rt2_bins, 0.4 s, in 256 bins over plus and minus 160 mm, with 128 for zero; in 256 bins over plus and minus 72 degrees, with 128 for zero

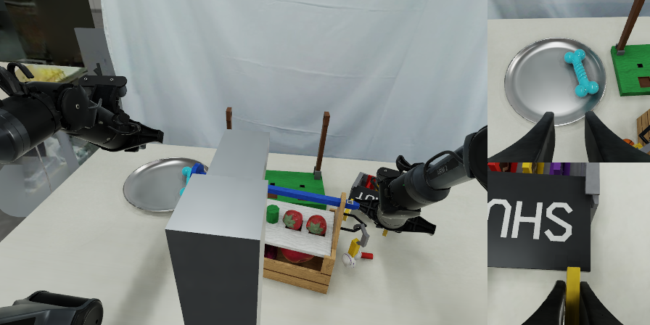R 395 -252 54, 58 -22 -78, -35 -94 1, 8. L 289 293 267, 74 4 -67, 5 -100 0, 21. Camera -176 -22 566, 81 17 -56, 20 -98 0

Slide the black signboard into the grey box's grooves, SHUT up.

0 128 128 128 128 128 128 255 128 128 128 128 128 128 198
